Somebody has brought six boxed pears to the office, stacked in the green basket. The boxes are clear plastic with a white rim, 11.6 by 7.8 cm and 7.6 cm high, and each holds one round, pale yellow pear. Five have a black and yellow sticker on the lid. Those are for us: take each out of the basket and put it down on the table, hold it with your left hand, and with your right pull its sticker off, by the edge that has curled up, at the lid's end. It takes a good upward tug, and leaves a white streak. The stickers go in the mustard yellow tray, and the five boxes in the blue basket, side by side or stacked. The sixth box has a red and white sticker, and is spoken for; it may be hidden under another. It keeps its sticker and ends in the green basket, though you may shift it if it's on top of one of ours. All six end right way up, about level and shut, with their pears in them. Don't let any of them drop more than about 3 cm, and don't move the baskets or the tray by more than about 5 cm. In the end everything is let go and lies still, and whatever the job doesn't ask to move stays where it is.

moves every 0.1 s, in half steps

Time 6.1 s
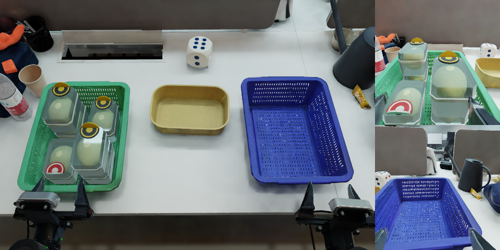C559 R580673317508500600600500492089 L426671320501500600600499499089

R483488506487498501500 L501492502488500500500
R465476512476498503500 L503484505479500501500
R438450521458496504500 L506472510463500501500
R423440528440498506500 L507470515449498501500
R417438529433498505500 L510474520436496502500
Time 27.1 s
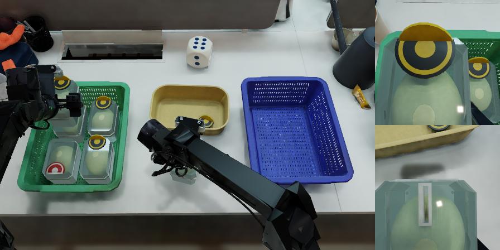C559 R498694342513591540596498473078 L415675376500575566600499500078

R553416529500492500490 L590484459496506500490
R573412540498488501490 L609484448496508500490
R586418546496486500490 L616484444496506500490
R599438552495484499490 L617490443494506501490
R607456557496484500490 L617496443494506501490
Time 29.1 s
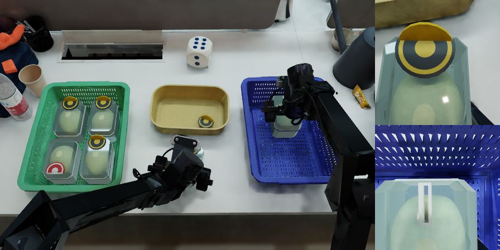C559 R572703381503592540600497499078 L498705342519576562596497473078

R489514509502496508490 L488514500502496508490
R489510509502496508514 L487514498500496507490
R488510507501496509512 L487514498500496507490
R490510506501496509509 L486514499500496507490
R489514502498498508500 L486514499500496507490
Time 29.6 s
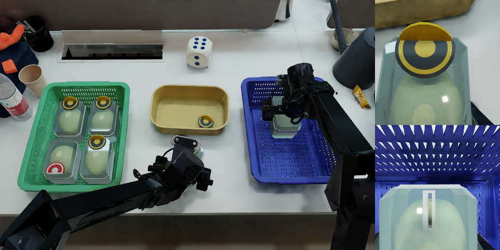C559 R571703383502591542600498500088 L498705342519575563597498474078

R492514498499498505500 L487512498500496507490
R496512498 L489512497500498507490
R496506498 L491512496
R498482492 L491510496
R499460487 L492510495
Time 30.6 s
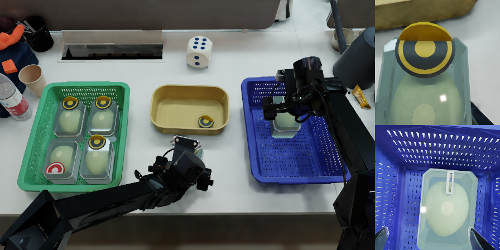C559 R565689375492589544599503513088 L498705342517575564597499475078

R386464459523436519500 L495508496
R371466457523426526500 L495508496
R368470456520422530500 L493508497
R367480450515422533460 L495508496
R366484445510422536460 L494508494
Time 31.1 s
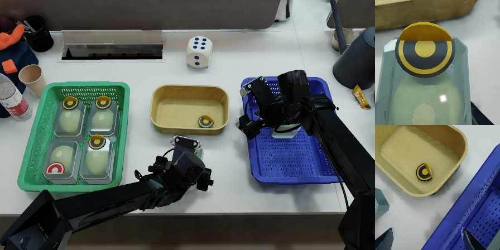C559 R535684365447576537574519565065 L498705342517575564597499475078

R375490447505426535460 L493508497
R385498448498430532469 L493508497
R412504455494444525482 L495508496
R434502461494456520494 L495508496
R458500474494472513500 L495508496
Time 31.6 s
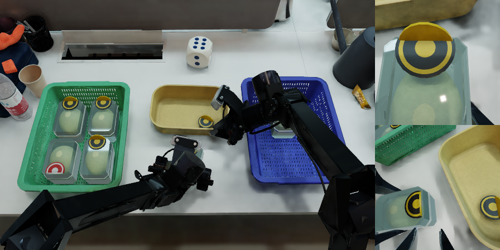C559 R514684357423563507534531589025 L498705342517575564597499475078

R470498478494480509500 L493508497
R483496484496490505500 L495508496
R491496489496494505500 L494508494
R495496491 L494508494
R495496491 L493508497
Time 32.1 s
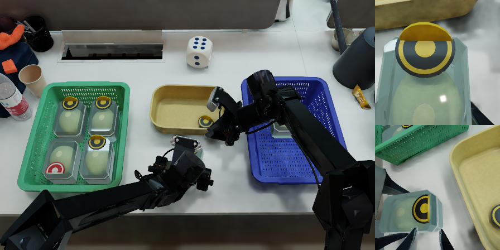C559 R511684355421562502528533590025 L498705342517575564597499475078

R498496492 L493508497
R498496492 L494508494
R497498495 L495508496
L495508496
L493508497
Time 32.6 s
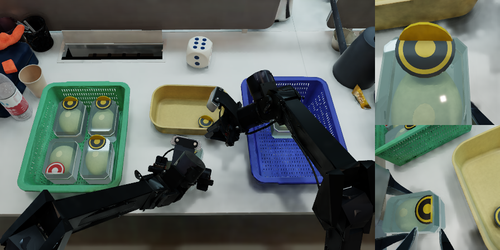C559 R511684355420561500527534590025 L498705342517575564597499475078

L495508496
R485512498 L496506493
R468526498500498500500 L499504491
R458538500 L499504491
R460542503502498499500 L498506492
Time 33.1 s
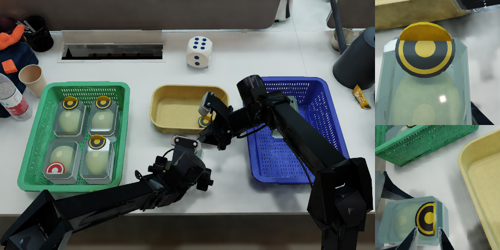C559 R505688354420560498524535591025 L498705342517575564597500475078

R466538506 L498506492
R471534506 L498504492
R478526506 L498504492
R485522507 L498506492
R495514508501504497475 L499506494
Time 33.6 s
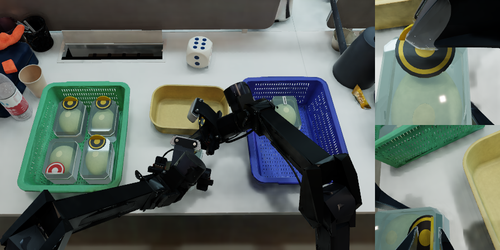C559 R499694353420559498523535591018 L498705342516575565597500476078

R500508507501504497475 L499504494
R501506506502502496489 L499504494
R502504503 L500504496
R502504503 L500504496
R502504503 L500504496
R502504503 L501502497
R502504503 L501502497
R502490503 L501502497
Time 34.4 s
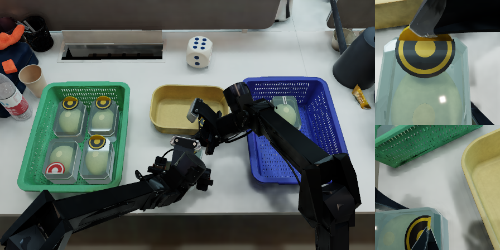C559 R499695354420560498524534591002 L498705342516575564597500476078

R502474503 L501502497
R511462503 L501502497
R514450501 L501502497
R517454501 L501502497
R520456509505502504499
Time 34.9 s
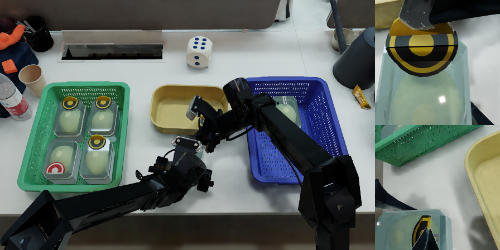C559 R500690354422562498525535590002 L498705342517575564597500475078

R515462510505502504499 L496502500
R504480500
R498490492
R497490495
R498490497
R498490497
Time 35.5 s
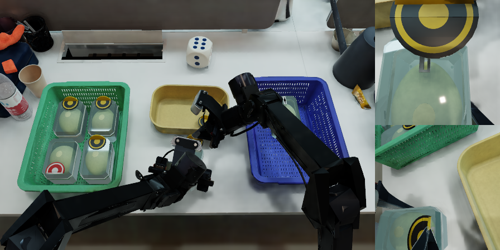C559 R502687355422562499526534590002 L498705342517575564597500475078

R498490497
R498490497
R498492497
R499496498
hold
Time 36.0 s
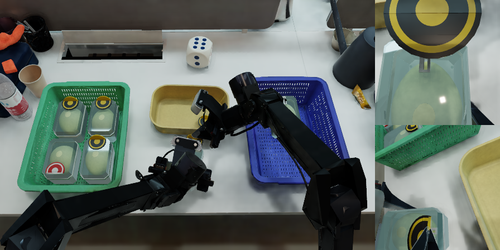C559 R502686354421561499525534591002 L498705342517575564597500475078

hold
hold
R500496523503504498499 L498502501500500500514
R500492547507508496499 L500500500500500500512
R503504587512518488499 L502496503502498499508
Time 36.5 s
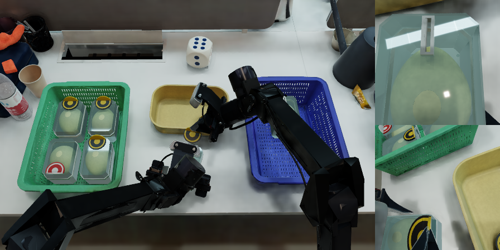C559 R501683360421561503526529592002 L496708339513579560596503474088

R509520611514524480499 L516476518508498490500
R511550627514528473499 L514458508510498489500
R513572630513530471499 L510440497508498490500
R510592601508526474499 L506418482509498492500
R507596573505520481499 L501410474508496493500
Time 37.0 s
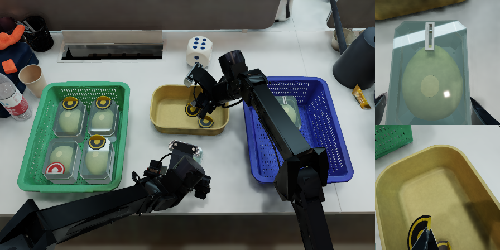C559 R502696387434572523546513588002 L495700335514578561596503473088

R498580548503512486499 L487414482505494492500
R490564534504508491499 L471422492500492493500
R491546520502506496499 L437436508491488496500
R495534515503506498499 L412444521485484498500
R499520514503504498523 L389454530480482498500
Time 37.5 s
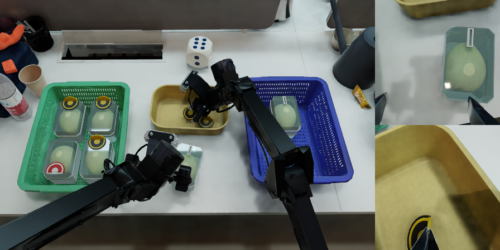C559 R500707391438574526549511586005 L479687334507584554598503482088

R502510511502504496523 L378462530476484498500
R502508508501504497515 L375470529475484497500
R505512504 L373476530476486498500
R512492500 L387484529477488497500
R518472499 L398492529482490497500
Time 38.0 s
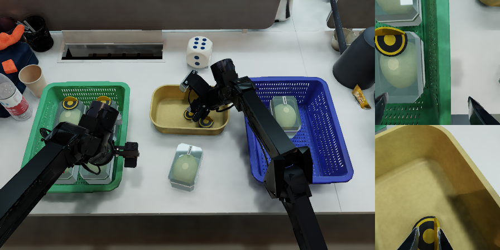C559 R500707391438574526550511586023 L447684340499595532600502497088

R523448491500506496500 L426498524486492497500
R522430487502510496500 L446496523493496497500
R514446468503526493500 L470494520498498497500
R503472451501540490500 L479492520
R486478431499558487500 L494490518505500497500
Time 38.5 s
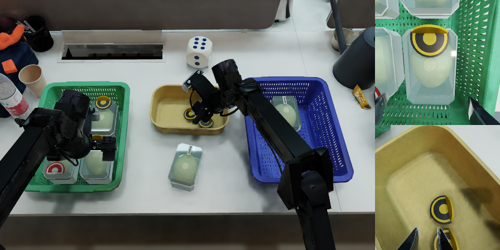C559 R503697381449579534564509576023 L435686341498598522600501501088

R482472417499570487500 L501488518507500496500
R487468410496580486540 L504488519508500498500
R493470408493586488540 L504488519508498498500
R499478402488588488540 L504488519510498497500
R504484395484590489532 L504488519510498497500
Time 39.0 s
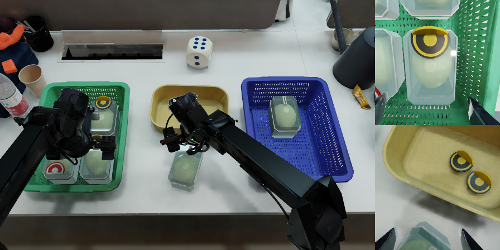C559 R497691356484586548596503528075 L435686342499597522600501501088

R505484401485584490519 L502490515508500498500
R509482410489576493507 L502492511
R512492434491560494500 L501494506
R515500451491548494500 L501496502
R514500473497534495500
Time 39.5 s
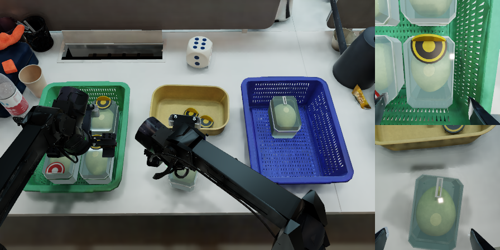C559 R495687337507591541598501482088 L435684343500597525600500501088

R513500483500524493500
R510500494503512493500
R511502503503506493500
R510502508504504495500
R510502508504504495500
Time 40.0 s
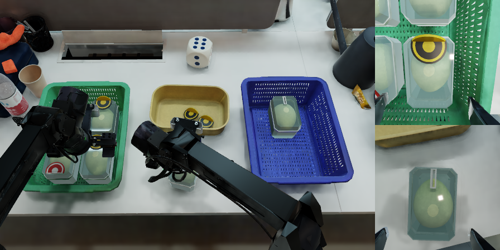C559 R495686335510592539597500476088 L435684343500597525600500501088

R510502508504502495500
R510502508504502495500
R509502506504502495500
R505502504
hold
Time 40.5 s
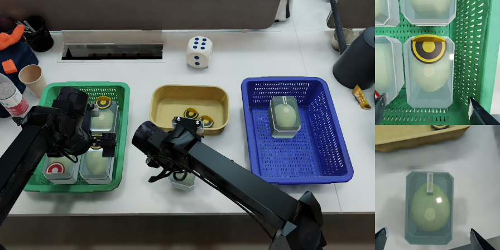C559 R496686336512591540597499475088 L435684343500597525600500501088

hold
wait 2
R499520505500502500500 L500520507491498501500
R497542511500504500500 L500542512484498500500
R498562515 L500562512479498501500
R500566519501504502500 L498566508481498500500
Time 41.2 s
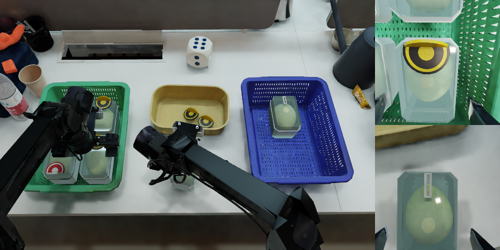C559 R497695337514591540596497473088 L435693345499599516600500501088

R499562522 L499562510488498500500
R499556522 L501558509
R498540515 L499544505
R499526510 L500532504
R496510505501500502475 L500516504499500498475
